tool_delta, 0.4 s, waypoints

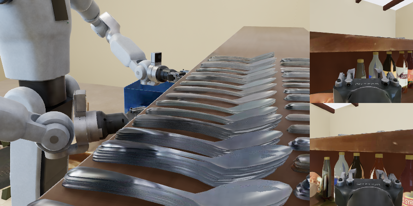R 50 266 723, 98 -7 18, 18 0 -98, 51. L 153 264 1117, 65 -7 -76, -76 0 -65, 51. Camera 494, 0 31 95, 100 0 0

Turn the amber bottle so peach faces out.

done
